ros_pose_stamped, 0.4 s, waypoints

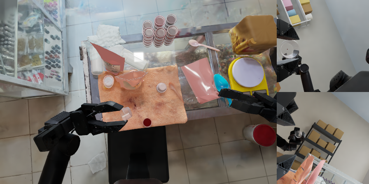R 278 -292 241, 18 97 15, 54 3 -84, 64. L 232 39 269, 8 -92 39, -90 -24 -37, 42. Camera 243 -9 717, 13 -1 -99, -3 -100 1
right_pose: {position: {x: 0.2776, y: -0.2915, z: 0.2414}, orientation: {x: -0.641, y: -0.120, z: -0.275, w: 0.707}}
right_gripper: {position: 0.0636}
left_pose: {position: {x: 0.2325, y: 0.0392, z: 0.2686}, orientation: {x: 0.323, y: -0.448, z: 0.717, w: 0.425}}
left_gripper: {position: 0.0424}

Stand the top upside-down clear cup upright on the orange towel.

right_pose: {position: {x: 0.2776, y: -0.2914, z: 0.2413}, orientation: {x: -0.641, y: -0.121, z: -0.274, w: 0.707}}
right_gripper: {position: 0.0648}
left_pose: {position: {x: 0.2049, y: 0.0046, z: 0.1800}, orientation: {x: 0.368, y: -0.635, z: 0.513, w: 0.445}}
left_gripper: {position: 0.0402}
